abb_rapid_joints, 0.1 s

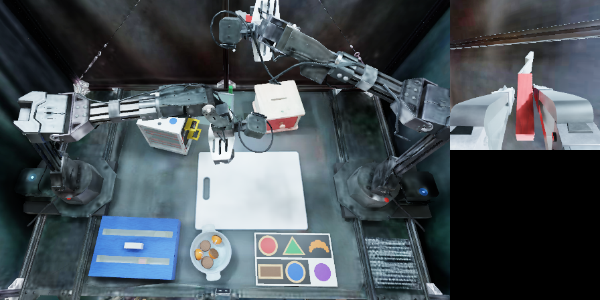R joints -24 4 -14 -51 61 -21, 343 -79 403, 85 23 -48, 50 -1 87, 15. L joints 9 17 -16 -9 76 9, 46 -9 207, -12 -23 -97, 99 0 -12, 31. Camera -255 -14 878, 42 1 -91, 1 -100 -1
T_ROB_R: MoveAbsJ [-24.4,3.9,-14.5,-50.9,61.3,-21.0], vmax, fine, tool0;
T_ROB_R: g_MoveTo 15.4;
T_ROB_L: MoveAbsJ [9.4,17.3,-15.8,-9.0,75.9,8.6], vmax, fine, tool0;
T_ROB_L: g_MoveTo 30.6;

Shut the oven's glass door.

T_ROB_R: MoveAbsJ [-27.0,1.7,-11.8,-53.3,58.0,-14.5], vmax, fine, tool0;
T_ROB_R: g_MoveTo 0.0;
T_ROB_L: MoveAbsJ [13.8,18.9,-19.8,-10.0,75.9,12.8], vmax, fine, tool0;
T_ROB_L: g_MoveTo 29.6;
